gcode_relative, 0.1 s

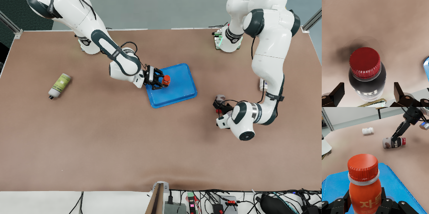R 368 47 124, -5 87 -48, 98 -6 -21, 50. L 484 406 47, -74 -3 -67, -19 -95 26, 86. Camera 864 33 1038, -33 -2 -94, 0 100 -2

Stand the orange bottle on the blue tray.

T1 G91 G1 X0.0 Y-0.2 Z-0.6 A0.0 B0.0 C0.0 S9.9
T2 G91 G1 X-1.1 Y0.0 Z-2.6 A0.0 B0.0 C0.0 S85.9
